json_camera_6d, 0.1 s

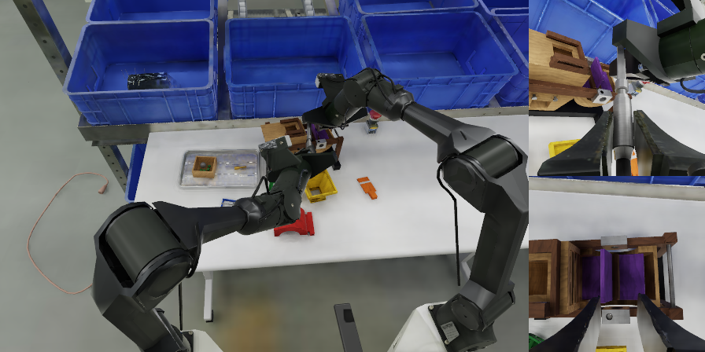R 160 -134 837, -16 20 97, 98 -11 19, 27. L 100 -56 722, 36 -52 78, 80 -25 -54, 15. Camera 733, 0 -63 -78
{"right": {"position": [0.160, -0.134, 0.837], "rotation": [-0.147, -0.974, 0.172, 0.976, -0.114, 0.187], "gripper": 0.027}, "left": {"position": [0.100, -0.056, 0.722], "rotation": [-0.476, -0.816, -0.327, 0.803, -0.252, -0.540], "gripper": 0.015}}

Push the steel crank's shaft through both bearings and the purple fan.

{"right": {"position": [0.153, -0.137, 0.847], "rotation": [-0.188, -0.971, 0.146, 0.976, -0.168, 0.139], "gripper": 0.028}, "left": {"position": [0.102, -0.058, 0.719], "rotation": [-0.477, -0.812, -0.336, 0.800, -0.244, -0.548], "gripper": 0.003}}
